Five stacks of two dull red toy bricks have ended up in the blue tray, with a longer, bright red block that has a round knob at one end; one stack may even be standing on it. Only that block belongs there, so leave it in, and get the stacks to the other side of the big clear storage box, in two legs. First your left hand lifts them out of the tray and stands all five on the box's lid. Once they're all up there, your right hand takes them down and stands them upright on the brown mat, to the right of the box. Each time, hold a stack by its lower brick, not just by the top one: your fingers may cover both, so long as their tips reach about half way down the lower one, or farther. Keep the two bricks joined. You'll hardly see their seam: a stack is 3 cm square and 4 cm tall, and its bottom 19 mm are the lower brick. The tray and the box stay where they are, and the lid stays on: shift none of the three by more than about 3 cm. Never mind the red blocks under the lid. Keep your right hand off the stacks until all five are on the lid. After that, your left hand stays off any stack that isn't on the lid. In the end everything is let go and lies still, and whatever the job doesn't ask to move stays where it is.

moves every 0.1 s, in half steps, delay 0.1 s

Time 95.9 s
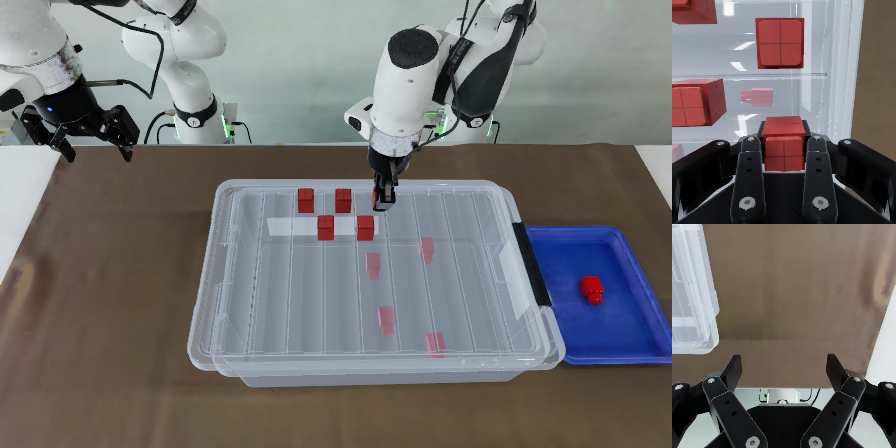C553 R410635382498600508400499496087e405581495 L528673394498600503499497600031e595585491

L506506500496498496490
L506500502
L508496500
L508496502
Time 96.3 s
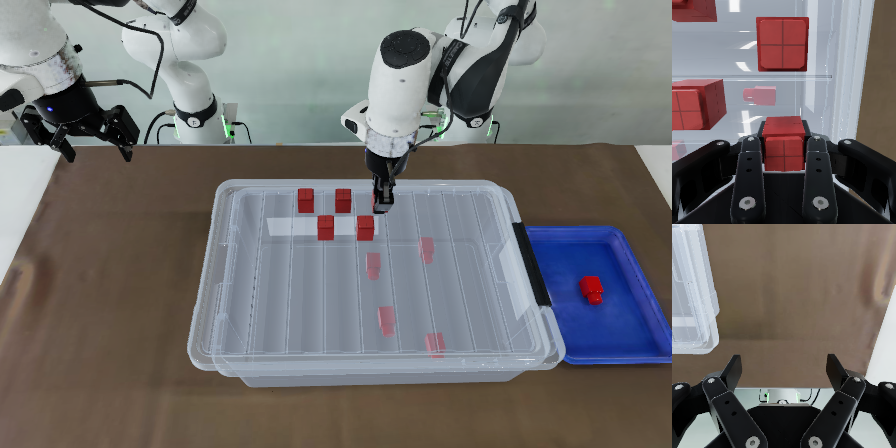C553 R410635382498600508400499496087e405581495 L528675393500600501498499600031e595585491

L508496502
L506496502
L506498502
hold
hold
